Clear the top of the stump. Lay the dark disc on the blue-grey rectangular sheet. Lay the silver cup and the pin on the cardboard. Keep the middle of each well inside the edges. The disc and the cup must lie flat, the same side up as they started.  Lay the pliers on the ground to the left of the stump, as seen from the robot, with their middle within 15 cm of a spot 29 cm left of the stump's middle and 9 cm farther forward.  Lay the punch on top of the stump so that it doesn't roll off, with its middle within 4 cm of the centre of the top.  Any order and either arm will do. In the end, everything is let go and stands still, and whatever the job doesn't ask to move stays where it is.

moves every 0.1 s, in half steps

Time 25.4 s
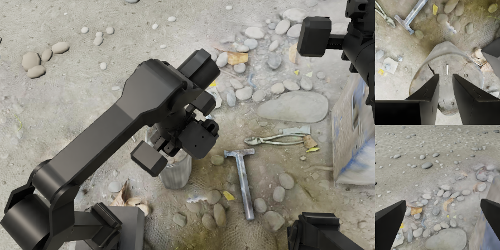C569 R567623355506551586600499494086 L493666310507600498437503422015

L498526497494502506500
L499526498
L500522500
L499516498
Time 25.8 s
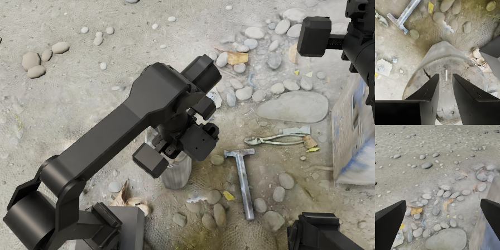C569 R567623355506551586600499494086 L493671310505600496437500422015

L500512500
L499510498
L500506500
hold
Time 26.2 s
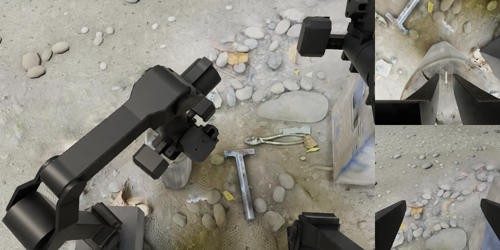C569 R567623355506551586600499494086 L493672310505600496437500422015

L500502500498500501491
L499502498498500501491
hold
hold
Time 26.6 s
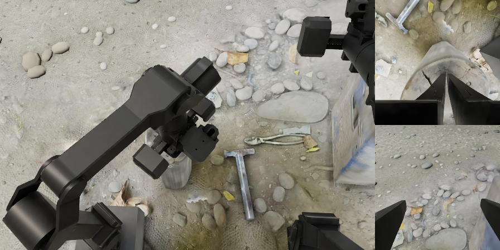C569 R567623355506551586600499494086 L493672310505600496437500422002

L500498500
L500492500
L502480499503500498500
L500472500506500494500
L500470500507500493500
